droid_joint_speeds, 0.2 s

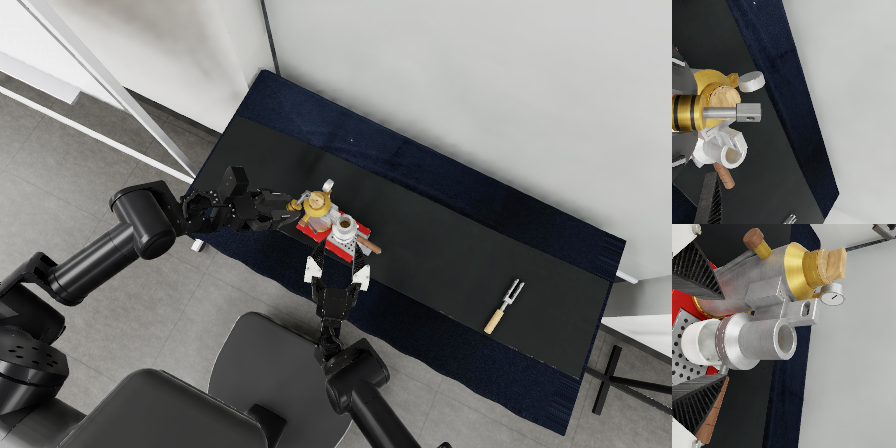R joints -17 -34 72 -97 -46 -3 -40, 472 9 114, 82 31 -48, 33 -94 -6, 78. L joints -3 44 -18 -114 42 43 -14, 470 140 252, 56 -59 -59, -62 -76 18, 30. Camera 273 -83 1174, 22 12 -97, 45 -89 -1

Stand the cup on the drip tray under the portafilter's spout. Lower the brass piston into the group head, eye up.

[-0.16, -0.48, -0.06, -0.50, -0.22, 0.13, 0.37, 0.07, -0.14, 0.01, -0.13, 0.21, -0.15, -0.41, -0.47, 1.00]
